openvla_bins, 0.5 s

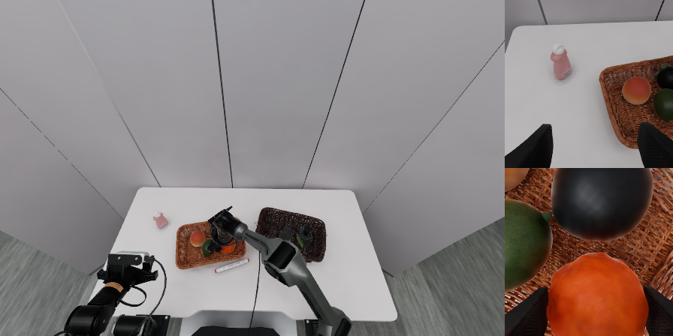R -119 330 951, -7 62 78, 75 -49 45, 68. L -359 294 696, 0 -18 98, 100 2 1, 65. Camera 1000, 1 -66 -75

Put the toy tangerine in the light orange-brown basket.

129 129 127 128 128 127 221 128 128 128 128 128 128 165
